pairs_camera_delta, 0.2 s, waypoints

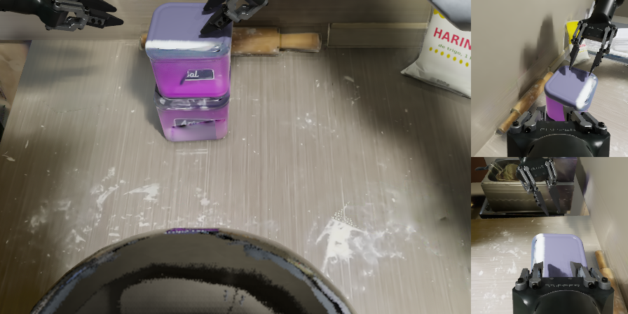R -41 -203 874, -67 38 63, 7 -82 57, 47. L -178 -208 876, 75 3 66, 45 72 -54, 30. Camera 845, -2 -58 -82

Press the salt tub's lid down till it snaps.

R: position x=+26 y=+0 z=-15 rotation rx=+0.5 ry=-0.4 rz=+0.2 grip=+27 | L: position x=-8 y=+4 z=-2 grip=+27
